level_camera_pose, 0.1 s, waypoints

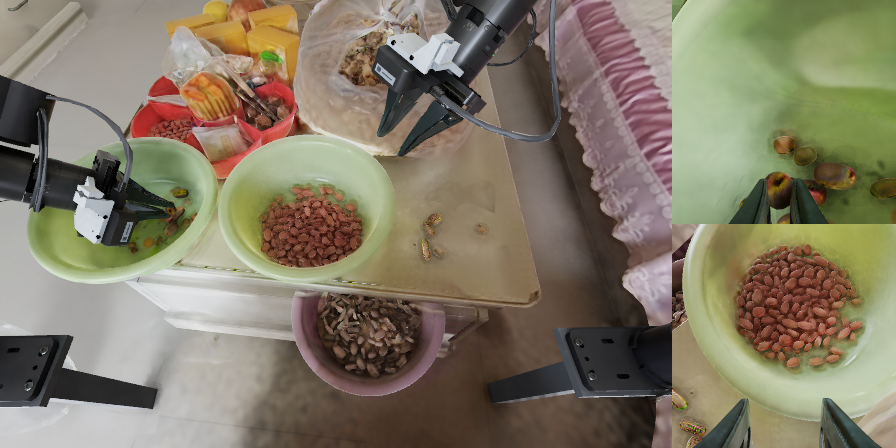R 77 285 305, -53 78 -32, -64 -12 76, 35. L -248 393 272, 69 69 20, -39 59 -71, 13. Camera 437, 1 85 53, 100 -1 0
R519571326447578468436488576035 L438598318569569520461559429013

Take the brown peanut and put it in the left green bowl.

R530572322457585468432493573034 L438599316568571517458557429010
